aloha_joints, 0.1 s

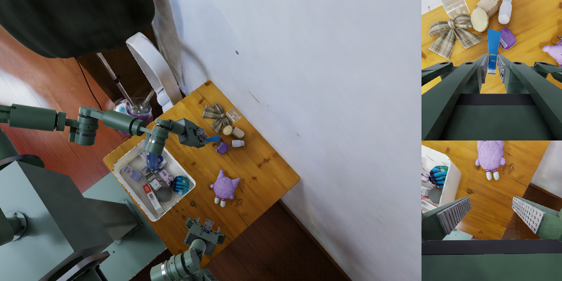R joints 153 -75 54 121 66 -133 -128, 368 -316 173, 23 11 -97, 42 -91 0, 78. L joints -142 -121 144 -48 -14 81 -35, 589 -25 76, 36 -18 -92, -44 -90 0, 19. Camera 391 -299 1239, 18 21 -96, 77 -64 0
[-2.474, -2.103, 2.517, -0.840, -0.245, 1.406, -0.605, 0.22, 2.665, -1.308, 0.935, 2.104, 1.160, -2.324, -2.243, 0.91]

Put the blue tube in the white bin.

[-2.463, -2.068, 2.518, -1.028, -0.281, 1.534, -0.565, 0.15, 2.665, -1.308, 0.935, 2.104, 1.160, -2.324, -2.243, 0.93]
